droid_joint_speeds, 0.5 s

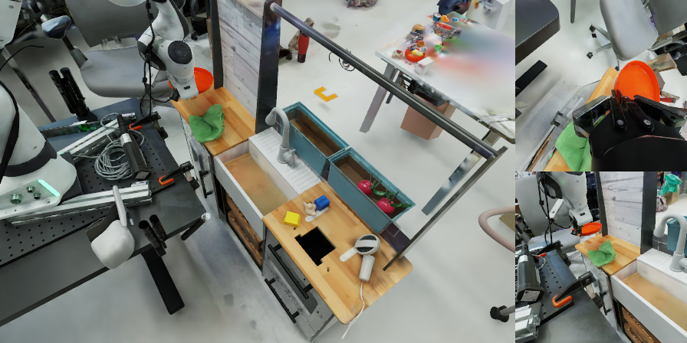R joints 13 41 13 -121 85 159 -13, 481 288 119, 5 55 -83, 72 56 42, 5. Camera 245 -728 927, 30 52 -80, 87 -50 1

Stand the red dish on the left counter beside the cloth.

[-0.02, 0.25, 0.00, 0.18, 0.15, 0.02, -0.26, 1.00]
